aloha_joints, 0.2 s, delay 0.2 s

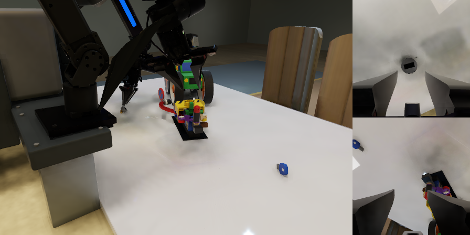R joints -6 65 30 -28 -2 -38, 249 -274 223, 42 1 -91, -48 85 -21, 44. L joints -10 139 79 -47 2 -150, 302 189 44, -34 4 -94, -61 -77 19, 43. Camera -146 -737 383, 56 74 -37, 79 -61 0
[-0.175, 2.425, 1.376, -0.821, 0.039, -2.626, 0.50, -0.100, 1.135, 0.518, -0.485, -0.037, -0.662, 0.52]

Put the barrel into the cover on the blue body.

[-0.128, 2.208, 0.998, -0.379, 0.119, -2.638, 0.50, -0.100, 1.135, 0.518, -0.485, -0.037, -0.662, 0.53]
